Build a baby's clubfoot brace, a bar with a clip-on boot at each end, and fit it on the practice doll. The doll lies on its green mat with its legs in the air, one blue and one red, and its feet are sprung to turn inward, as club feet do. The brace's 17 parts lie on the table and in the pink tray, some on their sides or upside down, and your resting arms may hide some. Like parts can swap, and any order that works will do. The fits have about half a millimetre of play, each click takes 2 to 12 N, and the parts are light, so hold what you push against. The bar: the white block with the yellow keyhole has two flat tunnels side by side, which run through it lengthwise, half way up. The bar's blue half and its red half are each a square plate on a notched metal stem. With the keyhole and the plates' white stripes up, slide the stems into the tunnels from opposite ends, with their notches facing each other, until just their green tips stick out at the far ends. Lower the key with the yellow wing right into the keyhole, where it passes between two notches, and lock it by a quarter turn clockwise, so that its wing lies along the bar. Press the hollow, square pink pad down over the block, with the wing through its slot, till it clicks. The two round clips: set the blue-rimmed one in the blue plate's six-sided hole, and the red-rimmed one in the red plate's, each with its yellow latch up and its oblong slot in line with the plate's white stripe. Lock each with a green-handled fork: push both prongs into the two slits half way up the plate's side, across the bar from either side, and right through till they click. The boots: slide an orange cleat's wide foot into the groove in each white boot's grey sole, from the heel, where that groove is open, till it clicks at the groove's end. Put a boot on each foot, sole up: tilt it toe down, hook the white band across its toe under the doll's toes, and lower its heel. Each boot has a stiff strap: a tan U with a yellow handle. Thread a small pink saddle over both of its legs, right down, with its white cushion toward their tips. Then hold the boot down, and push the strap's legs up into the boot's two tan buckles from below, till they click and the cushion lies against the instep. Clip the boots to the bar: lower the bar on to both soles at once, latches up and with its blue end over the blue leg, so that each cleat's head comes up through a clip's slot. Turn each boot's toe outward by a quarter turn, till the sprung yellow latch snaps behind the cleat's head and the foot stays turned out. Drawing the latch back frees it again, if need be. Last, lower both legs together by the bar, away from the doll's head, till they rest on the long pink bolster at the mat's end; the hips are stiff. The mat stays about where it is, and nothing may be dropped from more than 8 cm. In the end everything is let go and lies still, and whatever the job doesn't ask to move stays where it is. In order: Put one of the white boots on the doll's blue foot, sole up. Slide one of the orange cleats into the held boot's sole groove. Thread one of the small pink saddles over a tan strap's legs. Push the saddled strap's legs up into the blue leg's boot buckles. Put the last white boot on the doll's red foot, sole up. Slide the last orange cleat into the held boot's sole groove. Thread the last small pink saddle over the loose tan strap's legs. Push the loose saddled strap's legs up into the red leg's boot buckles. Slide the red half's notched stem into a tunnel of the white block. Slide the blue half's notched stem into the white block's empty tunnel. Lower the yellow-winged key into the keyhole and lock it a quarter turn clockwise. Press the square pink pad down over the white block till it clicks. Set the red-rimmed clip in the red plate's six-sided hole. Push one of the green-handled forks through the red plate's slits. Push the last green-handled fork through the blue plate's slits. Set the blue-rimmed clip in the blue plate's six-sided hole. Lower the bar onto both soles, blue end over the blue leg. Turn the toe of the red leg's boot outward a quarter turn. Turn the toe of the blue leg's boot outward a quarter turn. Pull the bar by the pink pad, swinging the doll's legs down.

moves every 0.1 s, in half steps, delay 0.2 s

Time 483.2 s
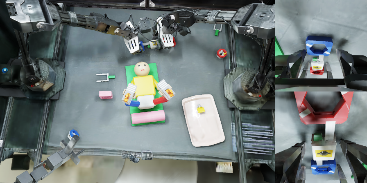C574 R525727376477597494521499402052 L507725372551585513473502596070

R498414489509488510500 L498500478504506489500
R493420474513478511500 L494500483504504491500
R490420455515468512500 L492502482503506493500
R486434464511476511500 L492504482501504496500
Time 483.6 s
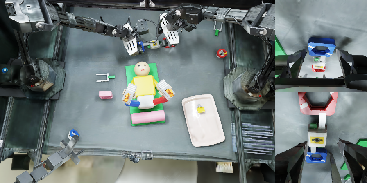C574 R528716374478597495528501404048 L508725371558580513475503597070

R487434461513474511500 L494502476498504495500
R494430455515470512500 L496504473498510495500
R492438465511478511500 L496502473497508497500
R494438459511474511500 L498502473495506496500
